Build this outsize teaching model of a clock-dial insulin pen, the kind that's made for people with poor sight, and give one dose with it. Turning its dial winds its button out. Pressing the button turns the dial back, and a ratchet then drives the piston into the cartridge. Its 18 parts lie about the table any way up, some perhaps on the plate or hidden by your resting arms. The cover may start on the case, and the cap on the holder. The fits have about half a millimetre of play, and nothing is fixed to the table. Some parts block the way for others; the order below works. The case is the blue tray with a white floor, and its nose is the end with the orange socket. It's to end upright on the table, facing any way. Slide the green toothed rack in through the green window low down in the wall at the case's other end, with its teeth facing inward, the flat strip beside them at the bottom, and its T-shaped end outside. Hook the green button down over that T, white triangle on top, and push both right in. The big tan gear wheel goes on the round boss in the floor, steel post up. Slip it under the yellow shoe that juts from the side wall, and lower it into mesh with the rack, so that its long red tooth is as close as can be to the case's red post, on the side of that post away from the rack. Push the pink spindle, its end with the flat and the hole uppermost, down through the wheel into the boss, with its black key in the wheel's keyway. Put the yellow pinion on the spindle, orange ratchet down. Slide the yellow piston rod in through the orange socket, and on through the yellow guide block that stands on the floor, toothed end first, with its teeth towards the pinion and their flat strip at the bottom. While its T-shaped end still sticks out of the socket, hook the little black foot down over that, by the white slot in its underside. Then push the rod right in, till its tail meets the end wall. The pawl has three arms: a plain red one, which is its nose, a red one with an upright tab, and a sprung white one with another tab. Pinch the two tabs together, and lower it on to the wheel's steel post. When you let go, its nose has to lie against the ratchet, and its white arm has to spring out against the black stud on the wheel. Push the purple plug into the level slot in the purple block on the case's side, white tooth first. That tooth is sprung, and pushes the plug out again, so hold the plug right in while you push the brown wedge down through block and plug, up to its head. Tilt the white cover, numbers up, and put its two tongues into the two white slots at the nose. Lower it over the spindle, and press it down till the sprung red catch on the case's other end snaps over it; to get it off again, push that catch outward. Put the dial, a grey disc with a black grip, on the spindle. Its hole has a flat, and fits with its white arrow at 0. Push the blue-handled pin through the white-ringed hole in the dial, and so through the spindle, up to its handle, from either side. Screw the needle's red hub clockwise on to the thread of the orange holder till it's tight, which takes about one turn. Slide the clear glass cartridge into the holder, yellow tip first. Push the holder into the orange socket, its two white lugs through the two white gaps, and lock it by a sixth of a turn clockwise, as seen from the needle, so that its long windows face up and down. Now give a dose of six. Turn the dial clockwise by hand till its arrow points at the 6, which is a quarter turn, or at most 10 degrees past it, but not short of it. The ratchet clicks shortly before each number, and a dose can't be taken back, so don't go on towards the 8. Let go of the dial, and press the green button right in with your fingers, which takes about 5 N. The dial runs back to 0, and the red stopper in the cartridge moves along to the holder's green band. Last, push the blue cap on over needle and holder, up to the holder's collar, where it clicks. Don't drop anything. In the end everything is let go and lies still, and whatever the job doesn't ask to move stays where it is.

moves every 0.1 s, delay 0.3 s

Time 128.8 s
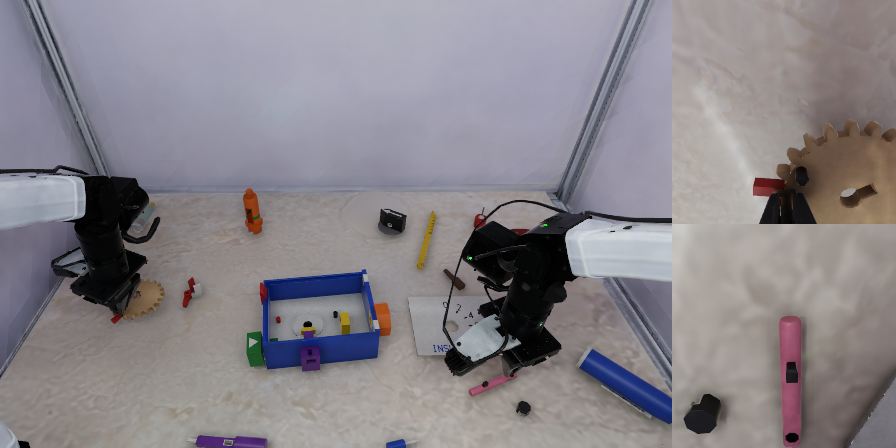C540 R563650345500600500463500593031 L407649372484599503535503594006

L540462502504528500495
L540467501503528500495
L541469502503528500495
L542473504503528500495
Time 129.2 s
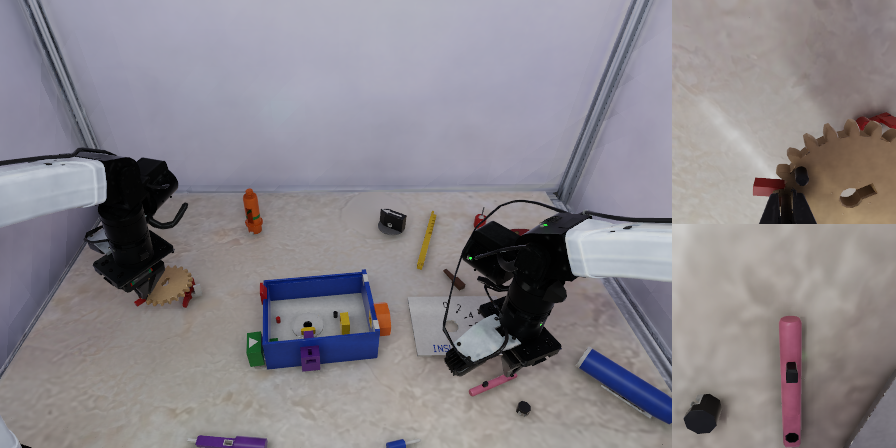C540 R563650345500600500463500593031 L419641374486599508559502581006

L542478504502528500495
L542485503501528501495
L541487503501528501495
L542487503502528500495
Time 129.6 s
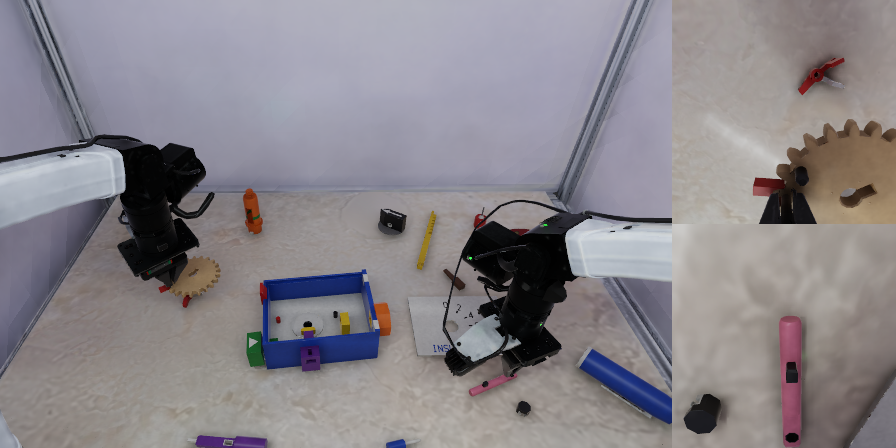C540 R563650345500600500463500593031 L431634375490599513579500562006

L543487504503528500495
L543486504503528499495
L544487505503529499495
L544487504503529499495
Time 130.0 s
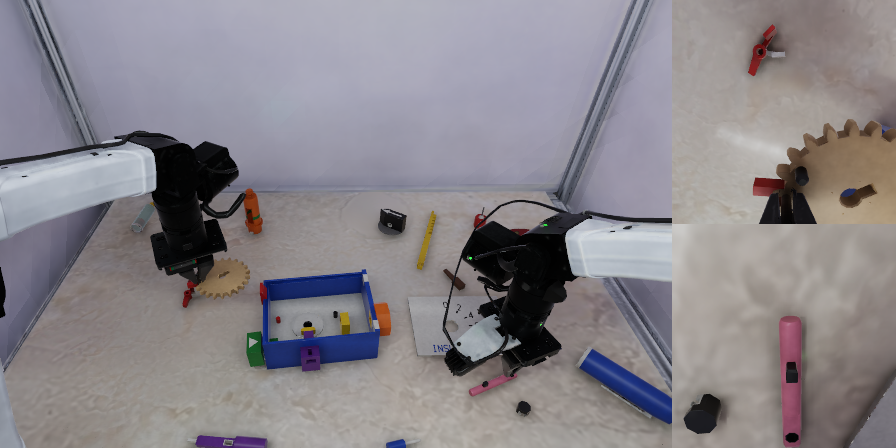C540 R563650345500600500463500593031 L443634376493599514592501538006

L545487504503529499495
L545487503503529499495
L545486503503529499495
L545486502502529499495
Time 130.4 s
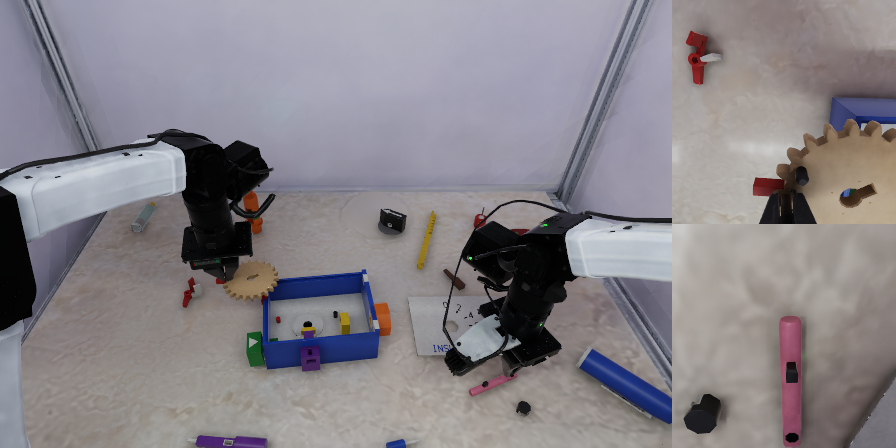C540 R563650345500600500463500593031 L455634377497599515599501512006

L544486502502529499495
L532487500502521499495
L523496498502516499495
L515502496502511499495
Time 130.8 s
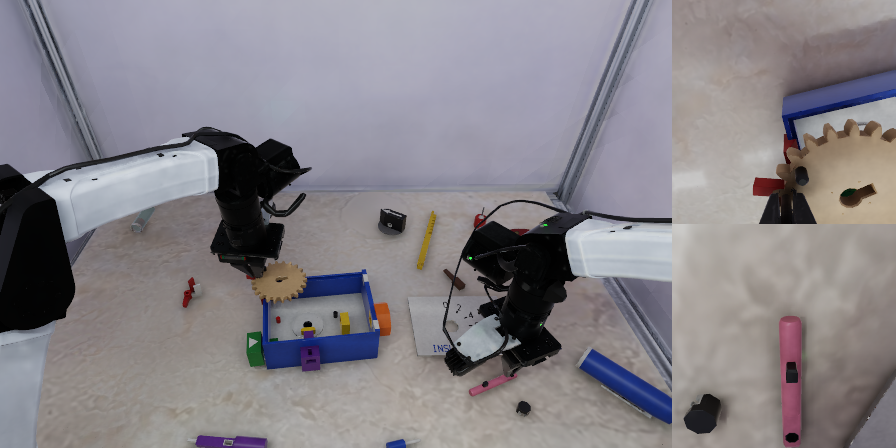C540 R563650345500600500463500593031 L467634379501599516599501485006

L515506499502509498495
L516509499502508498495
L514510499502506498495
L512508499502504498495
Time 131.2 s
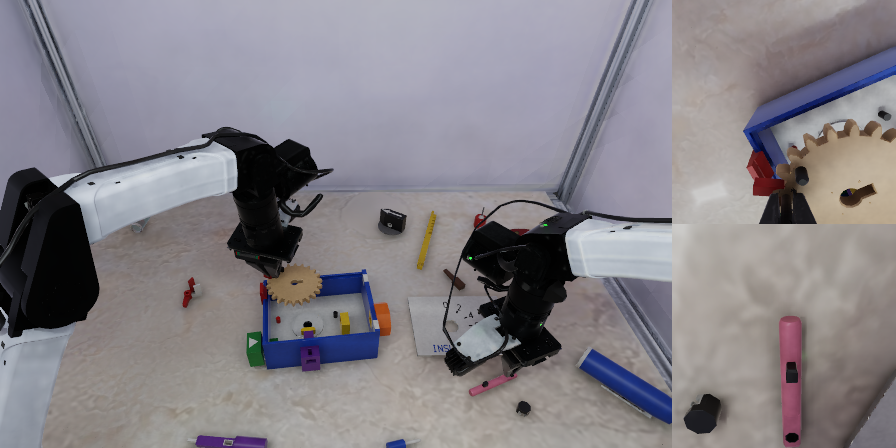C540 R563650345500600500463500593031 L473635379503599515595502470006

L511505499503503497495
L511504500503502497495
L510504500503502497495
L510503500503502497495
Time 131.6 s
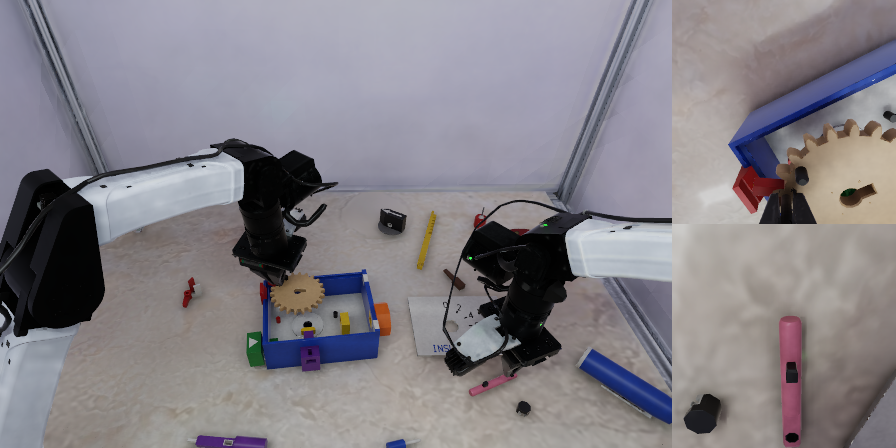C540 R563650345500600500463500593031 L474640379503599514594502466006

L510501500503501497495
L510498499503501497495
L510495500503501497495
L510494499503501497495
